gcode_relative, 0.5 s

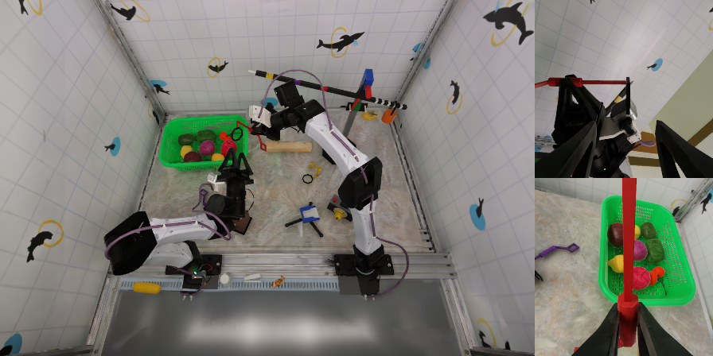R 398 77 273, 16 79 -59, 96 0 27, 12. L 273 124 313, 97 2 26, -23 50 83, 45. Camera -177 1 945, 50 4 -87, 1 -100 -4

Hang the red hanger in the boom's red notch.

T1 G91 G1 X0.0 Y0.0 Z0.0 A0.0 B0.0 C0.0 S0.0
T2 G91 G1 X28.6 Y1.0 Z13.7 A0.7 B-0.4 C0.3 S44.7
